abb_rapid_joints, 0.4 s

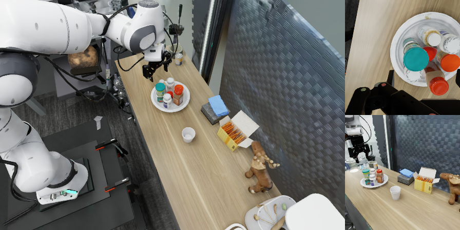R joints 19 7 7 -115 -4 124 97, 528 250 189, 3 -1 -100, 94 35 3, 88. Camera 355 -364 873, 19 48 -85, 93 -37 0
MoveAbsJ [19.0,7.3,7.1,-115.5,-4.1,124.3,97.3], vmax, fine, tool0;
g_MoveTo 87.8;

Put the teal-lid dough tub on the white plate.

MoveAbsJ [18.9,6.3,7.3,-116.2,-2.0,122.4,96.7], vmax, fine, tool0;
g_MoveTo 87.5;
